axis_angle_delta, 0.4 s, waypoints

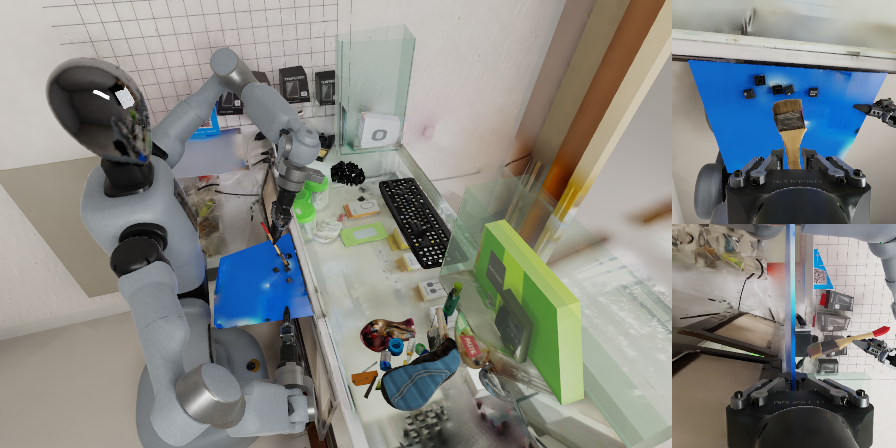R 298 -207 -6, 15 99 0, 0 0 100, 4. L 303 -47 132, -38 -20 -90, 12 -98 16, 23. Camera 255 -861 983, 20 68 -70, 96 -28 0

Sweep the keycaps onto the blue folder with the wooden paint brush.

right position: -0.1 0.0 0.0; rotation: -0.31 0.17 0.93 0.5; gripper: 0.0
left position: -0.3 -0.1 2.9; rotation: -0.45 -0.76 0.48 0.3; gripper: 0.0
